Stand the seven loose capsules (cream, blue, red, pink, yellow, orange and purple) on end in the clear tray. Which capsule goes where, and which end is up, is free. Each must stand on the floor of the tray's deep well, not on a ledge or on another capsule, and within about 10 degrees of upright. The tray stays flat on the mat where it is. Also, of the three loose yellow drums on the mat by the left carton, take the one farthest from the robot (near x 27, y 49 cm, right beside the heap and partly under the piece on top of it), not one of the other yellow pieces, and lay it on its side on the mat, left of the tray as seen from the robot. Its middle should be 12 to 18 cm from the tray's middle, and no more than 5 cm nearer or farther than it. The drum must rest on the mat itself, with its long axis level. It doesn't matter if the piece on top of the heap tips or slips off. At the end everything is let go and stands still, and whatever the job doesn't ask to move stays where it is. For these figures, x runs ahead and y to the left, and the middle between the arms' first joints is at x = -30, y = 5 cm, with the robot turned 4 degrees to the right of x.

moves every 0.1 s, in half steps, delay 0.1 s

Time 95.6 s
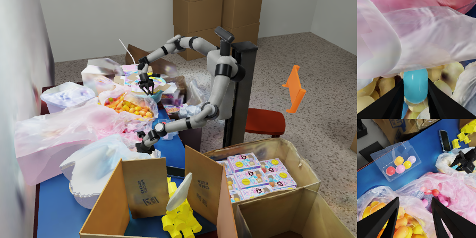C534 R456761706534573441459455421047e506700778 L448812613472593524590516540031e543727606

L497496497499498502495
R504502495499496504500 L497488497499500502495
R507504488500492506500 L498482495499500502505
R513508477497488509500 L501460496505500504500
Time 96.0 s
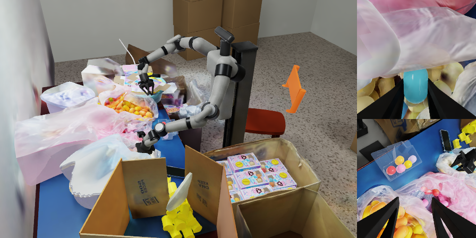C534 R456762706533574442460455420047e506700778 L448811614472593525590516540031e544726605

R519508466495484513500 L505436491509500503500
R525510462494482515500 L516428491516500504500
R526512458494482515500 L528430500521502506500
R517506472495488509500 L523460500514502503500
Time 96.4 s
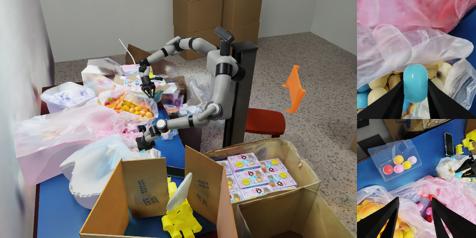C534 R460764701532576444473450418047e505703777 L449799615468589534589516542031e549723600

R516506474497488509500 L527480519516502502500
R517508470497486514500 L540488549525502503500
R519506466494486511500 L537490550522502504500
R520508469494486511500 L538496542520500503500
